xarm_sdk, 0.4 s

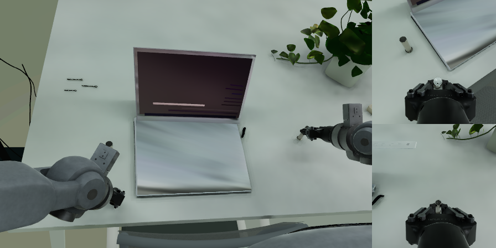R 561 -381 52, 64 3 -77, 3 -100 0, 13. L 359 219 51, 35 -21 -91, -52 -85 0, 20. Camera -3 197 847, 58 -18 -79, -10 -98 15
right.set_servo_cartesian([560.8, -380.6, 52.4, -179.6, -39.8, 1.7])
right.set_gripper_position(111)
left.set_servo_cartesian([358.8, 218.8, 51.2, -180.0, -24.4, -31.4])
left.set_gripper_position(163)

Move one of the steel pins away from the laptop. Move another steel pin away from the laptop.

right.set_servo_cartesian([560.4, -389.3, 46.1, -180.0, -39.8, 1.2])
right.set_gripper_position(0)
left.set_servo_cartesian([360.1, 232.1, 44.5, -179.9, -24.3, -30.8])
left.set_gripper_position(0)
